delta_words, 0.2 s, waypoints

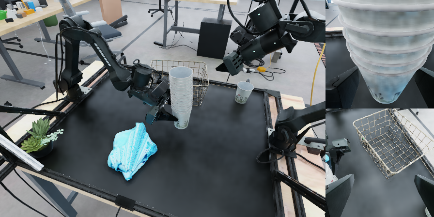R 218 322 592, -55 68 48, 65 -2 76, 78. L 58 471 500, 86 30 -41, -43 0 -90, 65. Camera 593, 0 67 74, 100 0 0

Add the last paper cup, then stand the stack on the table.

R right 47 down 39 away 27 cw 10 open 1 L right 0 close 4
